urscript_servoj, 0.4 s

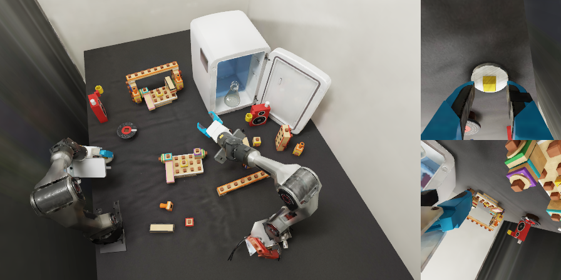R joints 21 88 -53 -66 17 1, 441 -57 135, 75 29 -60, -60 67 -43, 55. L joints 98 86 -47 -16 40 -3, 335 404 31, 34 -4 -94, 10 99 -1, 46. Camera -191 -45 1030, 51 -3 -86, -3 -100 1
servoj([0.3718, 1.5434, -0.9243, -1.1547, 0.2985, 0.0181]) # right
rq_move(151) # right
servoj([1.7189, 1.5066, -0.8238, -0.2803, 0.6967, -0.0523]) # left
rq_move(168) # left

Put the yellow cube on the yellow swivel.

rq_move(149) # right
servoj([1.7091, 1.5172, -0.8145, -0.2868, 0.6742, -0.0435]) # left
rq_move(166) # left
